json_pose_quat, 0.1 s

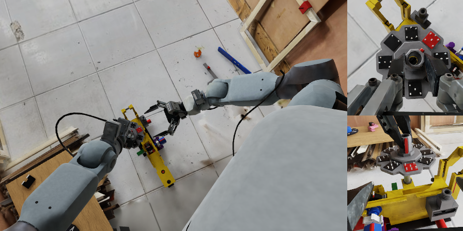R 389 -149 134, 52 80 -29, 84 -54 0, 101. L 423 -77 159, 17 -46 -87, -95 -33 -1, 22. Camera 124 44 1181, 19 -26 -95, -80 -60 0
{"right": {"position": [0.389, -0.149, 0.134], "rotation": [0.285, -0.706, -0.385, -0.522], "gripper": 0.101}, "left": {"position": [0.423, -0.077, 0.159], "rotation": [0.143, 0.786, -0.563, 0.212], "gripper": 0.022}}

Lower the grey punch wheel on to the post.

{"right": {"rotation": [0.285, -0.706, -0.385, -0.521]}, "left": {"position": [0.422, -0.077, 0.157], "rotation": [0.144, 0.785, -0.563, 0.212], "gripper": 0.000}}
